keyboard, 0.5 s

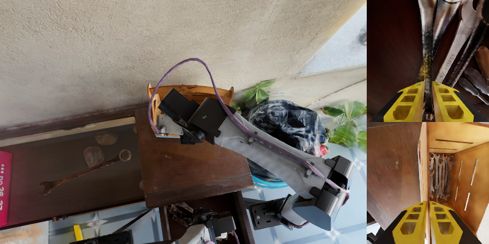R 12 609 183, -13 96 24, 3 -24 97, 5. L 63 871 -124, 3 100 -1, -21 0 -98, 13. Camera 758, 0 95 31, 100 0 0

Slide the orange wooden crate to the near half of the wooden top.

R> x5 L> a5 r69 q2 j1 x13
